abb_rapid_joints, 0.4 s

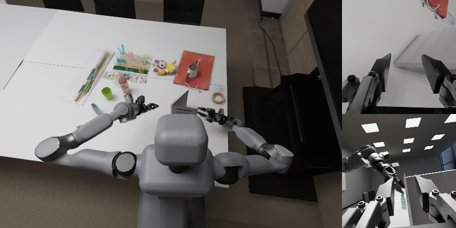R joints -34 23 -31 89 96 41 -75, 389 -142 227, 14 90 42, 99 -14 -2, 32. L joints 153 9 -122 -133 -153 16 -44, 420 137 197, 51 -48 -72, 6 -81 58, 44. Camera -155 27 1206, 46 1 -89, 3 -100 1
T_ROB_R: MoveAbsJ [-34.4,23.1,-30.9,89.1,95.7,41.3,-74.7], vmax, fine, tool0;
T_ROB_R: g_MoveTo 31.6;
T_ROB_L: MoveAbsJ [152.8,9.2,-121.8,-133.4,-152.9,15.6,-43.6], vmax, fine, tool0;
T_ROB_L: g_MoveTo 44.0;

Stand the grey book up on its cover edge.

T_ROB_R: MoveAbsJ [-37.5,10.2,-22.5,93.3,97.3,34.1,-76.6], vmax, fine, tool0;
T_ROB_R: g_MoveTo 39.7;
T_ROB_L: g_MoveTo 43.6;
